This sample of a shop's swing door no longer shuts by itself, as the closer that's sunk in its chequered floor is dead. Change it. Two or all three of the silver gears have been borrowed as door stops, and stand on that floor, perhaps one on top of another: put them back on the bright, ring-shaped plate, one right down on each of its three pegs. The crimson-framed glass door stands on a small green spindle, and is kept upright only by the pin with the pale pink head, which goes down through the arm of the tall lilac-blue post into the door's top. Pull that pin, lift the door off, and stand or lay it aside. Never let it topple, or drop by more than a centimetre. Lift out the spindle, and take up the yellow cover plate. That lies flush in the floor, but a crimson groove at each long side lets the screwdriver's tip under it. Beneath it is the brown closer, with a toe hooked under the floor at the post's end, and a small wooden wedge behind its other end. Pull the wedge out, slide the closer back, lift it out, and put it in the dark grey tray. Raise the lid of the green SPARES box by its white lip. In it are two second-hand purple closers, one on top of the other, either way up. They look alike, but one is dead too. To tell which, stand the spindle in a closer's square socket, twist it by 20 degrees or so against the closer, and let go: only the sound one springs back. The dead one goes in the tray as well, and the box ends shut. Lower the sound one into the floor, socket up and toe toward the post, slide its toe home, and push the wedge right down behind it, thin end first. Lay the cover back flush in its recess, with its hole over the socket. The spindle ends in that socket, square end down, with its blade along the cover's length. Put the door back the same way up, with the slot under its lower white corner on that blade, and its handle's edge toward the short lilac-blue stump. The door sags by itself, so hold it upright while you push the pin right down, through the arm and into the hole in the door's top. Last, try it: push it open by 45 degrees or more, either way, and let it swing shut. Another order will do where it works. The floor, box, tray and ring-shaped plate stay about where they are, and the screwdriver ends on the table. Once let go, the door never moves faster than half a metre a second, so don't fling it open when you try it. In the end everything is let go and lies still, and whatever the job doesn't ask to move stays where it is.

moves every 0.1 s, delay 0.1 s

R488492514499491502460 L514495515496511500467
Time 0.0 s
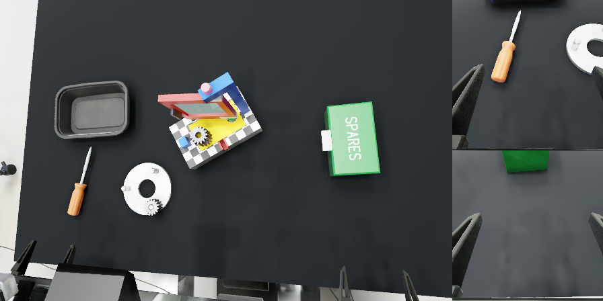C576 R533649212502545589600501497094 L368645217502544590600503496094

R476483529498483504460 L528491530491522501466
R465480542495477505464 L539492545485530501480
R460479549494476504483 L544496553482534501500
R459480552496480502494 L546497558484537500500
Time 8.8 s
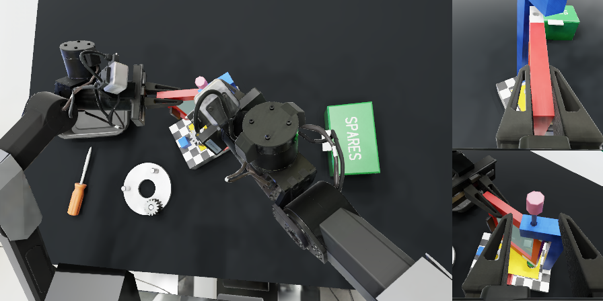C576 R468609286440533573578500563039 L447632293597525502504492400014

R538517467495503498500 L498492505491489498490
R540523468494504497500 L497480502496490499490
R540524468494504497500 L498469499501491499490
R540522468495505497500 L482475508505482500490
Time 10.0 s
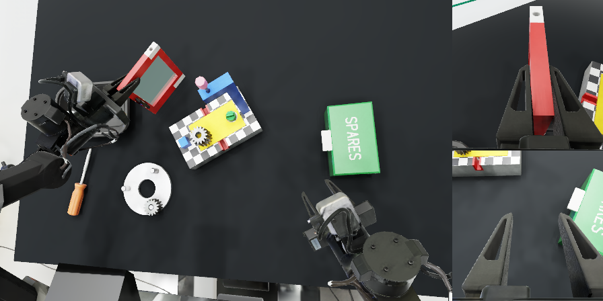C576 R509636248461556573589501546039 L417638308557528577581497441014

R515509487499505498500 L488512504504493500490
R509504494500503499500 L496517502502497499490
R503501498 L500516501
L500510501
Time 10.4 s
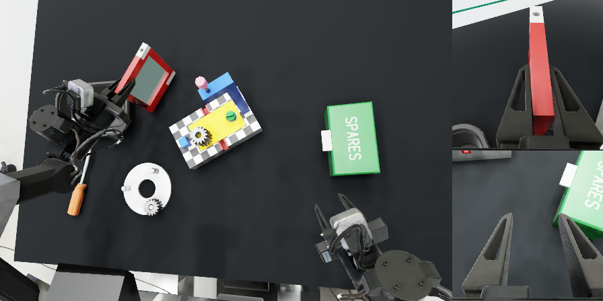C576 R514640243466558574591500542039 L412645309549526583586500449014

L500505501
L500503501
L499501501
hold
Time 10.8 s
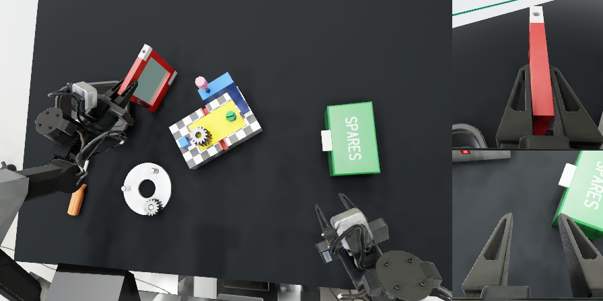C576 R514640243466557574591500542039 L412646309549524584586500449014

hold
hold
L500500500500501500535
L500501500500501500535
L500501500500500500527
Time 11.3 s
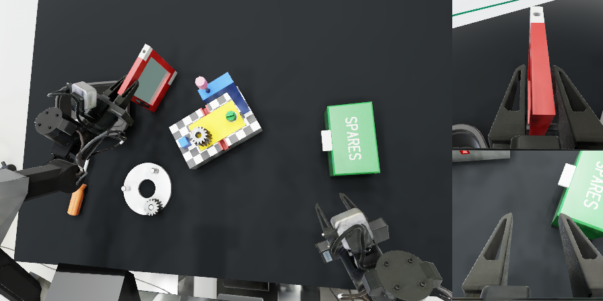C576 R514640243466557574591500542039 L412646309550524583586500449031

L500500500500500500508
hold
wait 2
L494497490
L488494480
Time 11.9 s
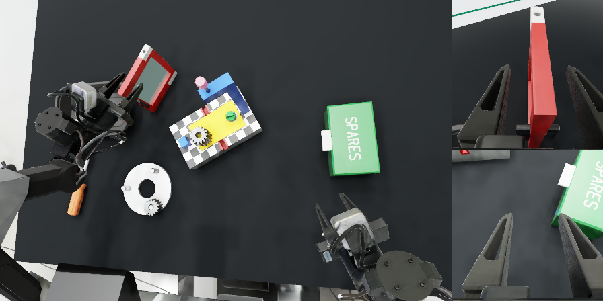C576 R514640243466557575591500542039 L411646309550524583586500449048

L482487470
L479478466
L498482462496502505500
L519490459490504509500
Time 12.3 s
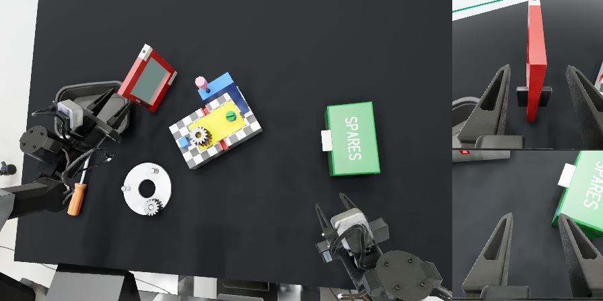C576 R514640243466557575591500542039 L406644298549527582586500449048

L546497464486512511500
L561501471485518511500
L564502480486519510500
L561506483486518510500
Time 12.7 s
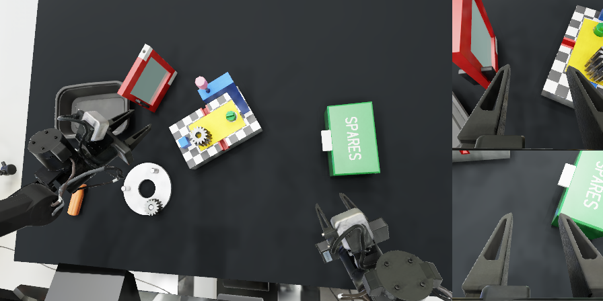C576 R514640243466557575591500542039 L422645285554551566576503436048

L554509485487516510500
L549510486489514509500
L536515490493509506500
L526520494496506503500
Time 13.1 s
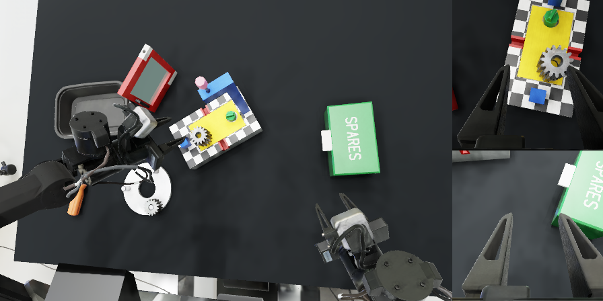C576 R514640243466557575591500542039 L440648280557567547563501422048

L515520496497503502500
L510516498
L507511499
L506510500
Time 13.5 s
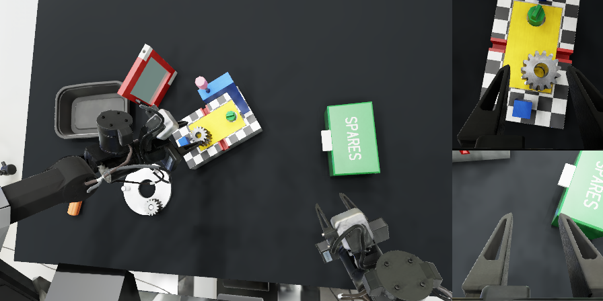C576 R514640243466557575591500542039 L446654279557570542560499420048

L504506499
L502504498
L501502498
L501501498
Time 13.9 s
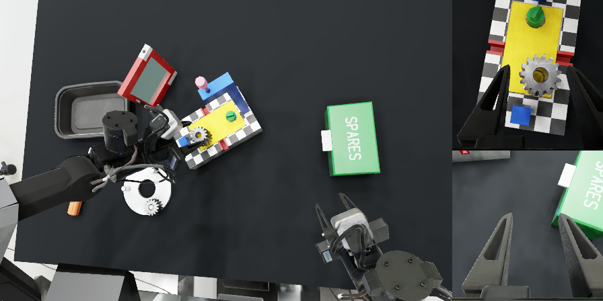C576 R514640243466557575591500542039 L447656279557570542560500420048

L501501499
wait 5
L501505499500500500510
L502510499500500500510
L502515498500501501506
L501517498
L500515499
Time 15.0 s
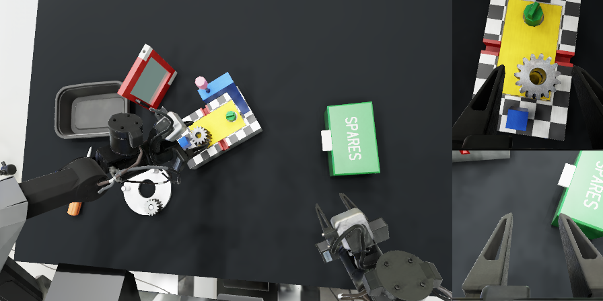C576 R514640243466557575591500542039 L448659278557570542559500419058

L499512500
L498507500
L498503500
hold
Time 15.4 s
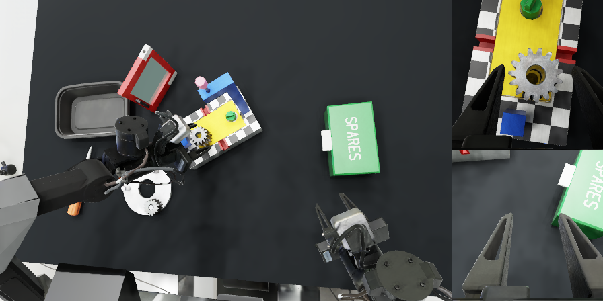C576 R514640243466557575591500542039 L448663278557571542559500419058

hold
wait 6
L500500501500499500460
L500500501500499500460
L500500500500500500460
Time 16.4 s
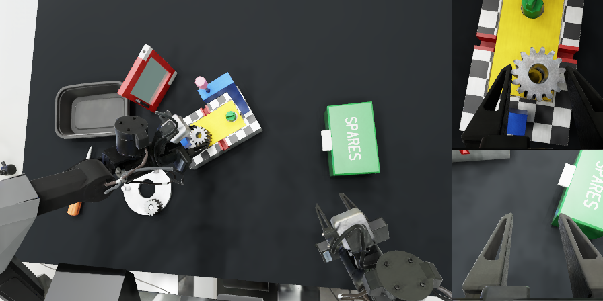C576 R514640243466557575591500542039 L448663278557571542559500419043

L500500500500500500460
L500500500500500499460
L500500500500500500460
L500493500
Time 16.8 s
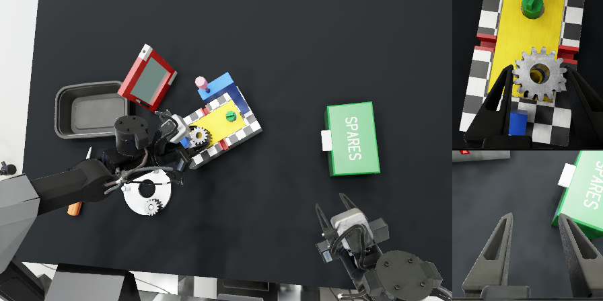C576 R514640243466557575591500542039 L448663278557570542559500419042

L500486500
L493477496500498500490
L489466493501495499490
L470475481502488498490
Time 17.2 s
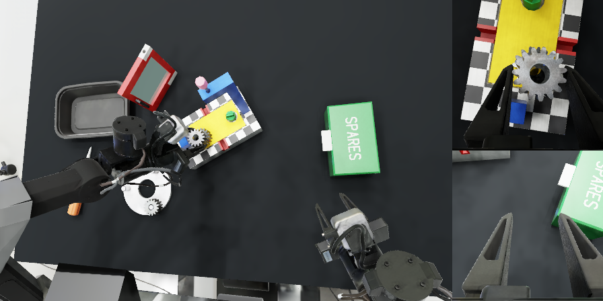C576 R514640243466557575591500542039 L445661276554574541561500421042

L453489469503483497490
L445503461501483499490
L447505464501483499490
L453501472503484498490
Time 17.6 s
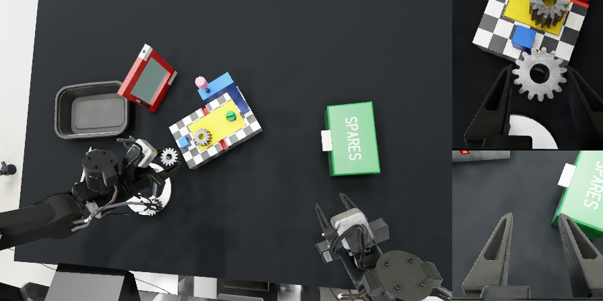C576 R514640243466557575591500542039 L429661264544573552577499436042

L458501474503486499490
L470506484502490499490
L480510492502494499490
L490511501502497499490
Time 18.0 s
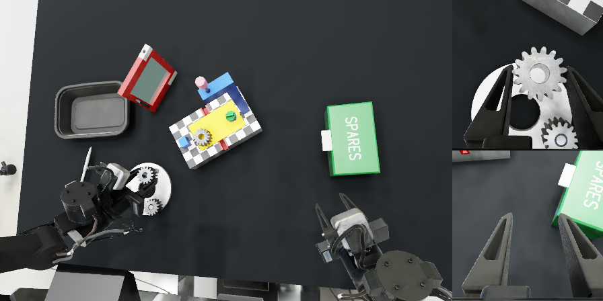C576 R514640243466557575591500542039 L414664256535572560586500450042

L496511504
L499510506
L499509506
L499505505
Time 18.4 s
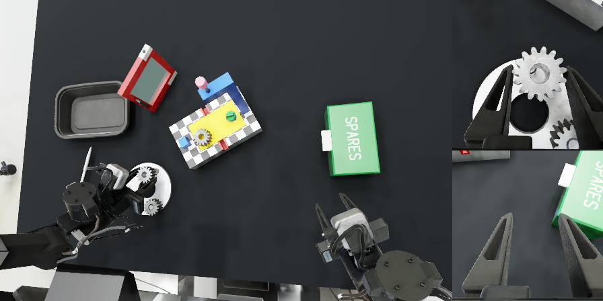C576 R514640243466557575591500542039 L412668257534572561587500451042

L499501503
L500498502
L501497502
L501497502
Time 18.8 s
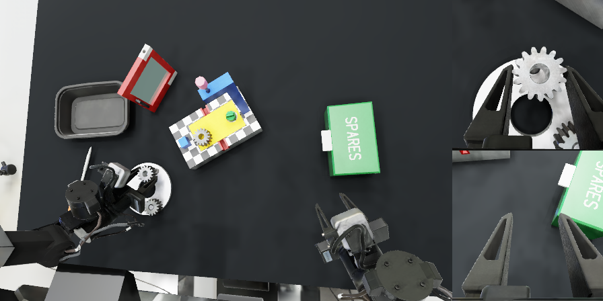C576 R514640243466557575591500542039 L411670257534572561587500451042

L501497503
L501498502
L501498501
hold
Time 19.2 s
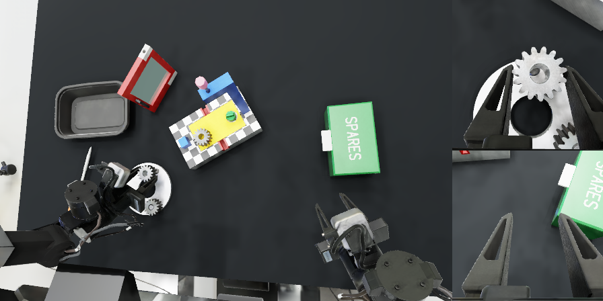C576 R514640243466557575591500542039 L412669257534572561587500451042

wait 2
L500501504
L500503507
L500506505
L500508501
L500509498
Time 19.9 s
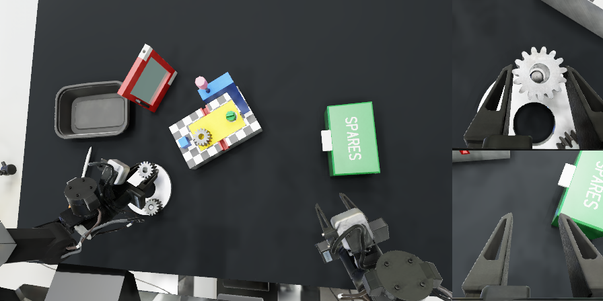C576 R514640243466557575591500542039 L412670260534570562588500452042

L499508497
L499507497
L499507497
L500512498
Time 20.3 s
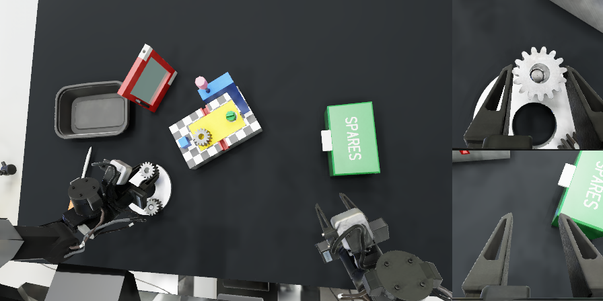C576 R514640243466557575591500542039 L412672259534570562588500452042

L500516499
L500518498
L499518497497500501490
L499512497
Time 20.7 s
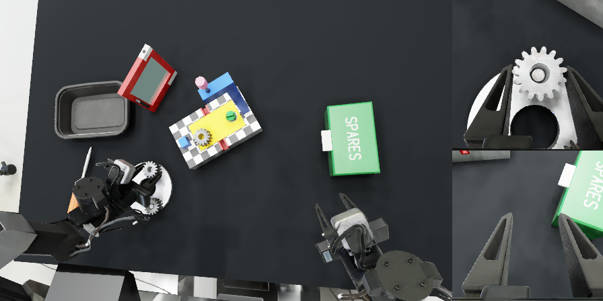C576 R514640243466557575591500542039 L412675260535570563588500452042

L499506498
L499503498
L499503498
L499503497
L499503498
L500502498
L500502498
L500502499
hold
L500503499
L500504499
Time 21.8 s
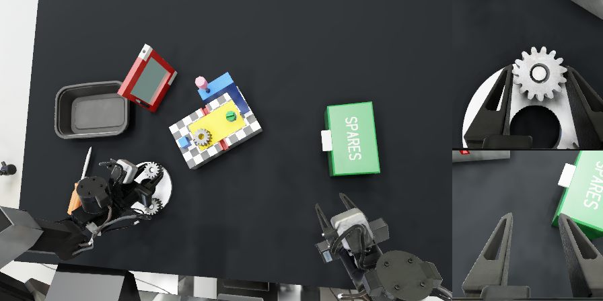C576 R514640243466557575591500542039 L412677260535570562587500452042

L500504499
L499502500
L500501500
hold
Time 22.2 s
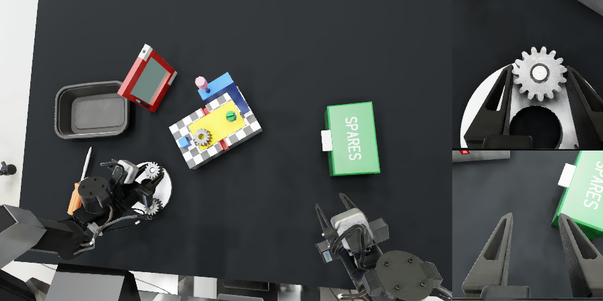C576 R514640243466557575591500542039 L412678260535571562588500452042

hold
R500500500500500500519 L500500500500500500514
R500500500500500500519 L500500500500500500513
R500500500500500500510 L500500500500500500511
hold
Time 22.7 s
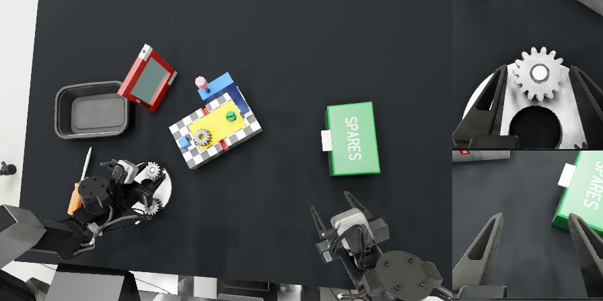C576 R514640243466557575591500542056 L412678260535571562588500452053

hold
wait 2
R483504510498494500500 L500491500
R466508519496488501500 L500482500
R447514528495483502500 L493465498
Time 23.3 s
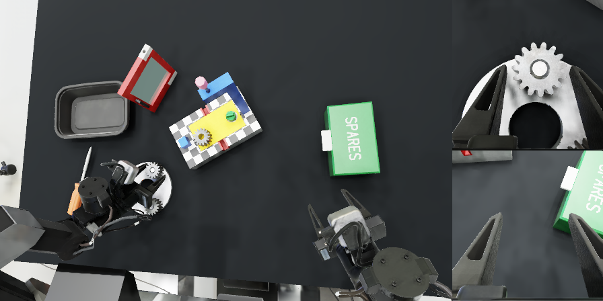C576 R511640245463557573589501545057 L411678259534572560587500451054

R441518532495482500500 L487454496503500497500
R436520534496483499500 L471445488506500494500
R437521534497485499500 L458443481507500492500
R436521533499486499500 L450445477509498494500
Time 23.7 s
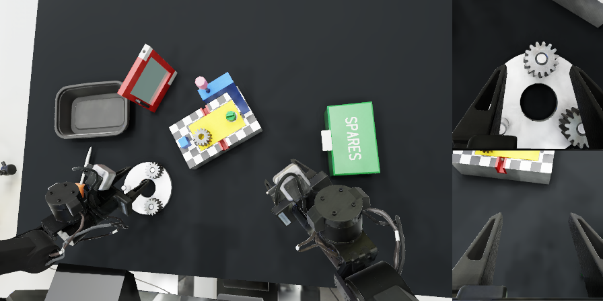C576 R490644258448560561578504563057 L405663254539570560586496449054

R436521532500487499500 L450447478511495496500
R439520530501488499500 L458455482511493498500
R442519528501490499500 L464462485511492500500
R448518524501491500500 L476473489508493501500
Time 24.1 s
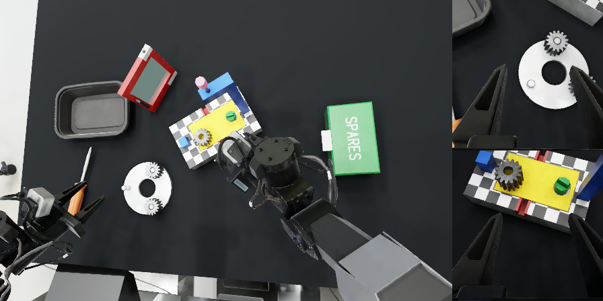C576 R464650273438559552566502575057 L388644245541560569587495452054

R453516521502492500500 L481481493506493503500
R466519514501494500500 L492489496503497501500
R475522508501496500500 L496495499
R484519503 L499498500
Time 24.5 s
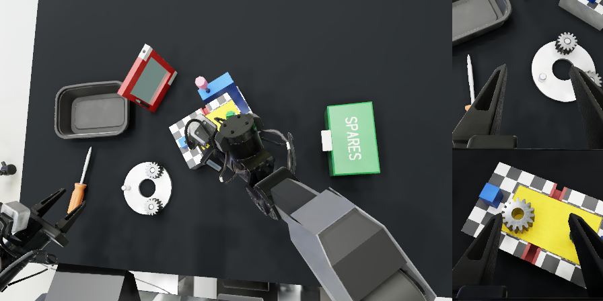C576 R452656280435557550561500579057 L383640243536558573590499457054

R488515500
R491510499
R492508500
R494504499
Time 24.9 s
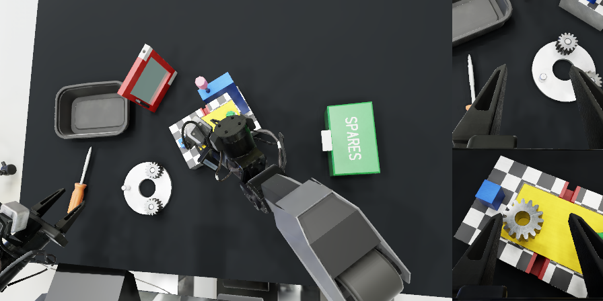C576 R449661280434558549560500580057 L383640243536557574590499457054

R496502498
R497500499
R497499499
R497499499
R497499499
R498499499
